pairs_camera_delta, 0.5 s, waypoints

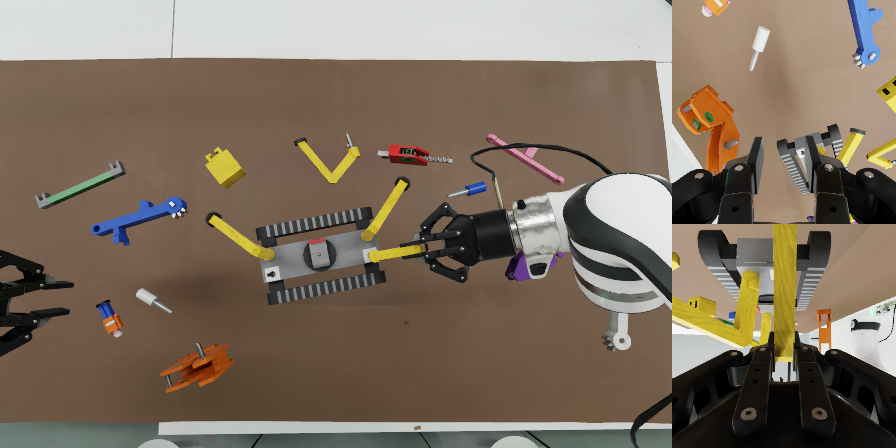R 127 46 595, -86 21 47, 19 98 -10, 17. L -384 103 476, 32 9 94, 14 -99 5, 34. Camera 748, 0 -11 -99

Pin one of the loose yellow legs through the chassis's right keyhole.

R: position x=-2 y=-3 z=+6 rotation rx=-0.1 ry=+0.5 rz=-1.4 grip=-17 | L: position x=+0 y=+0 z=+0 grip=+1
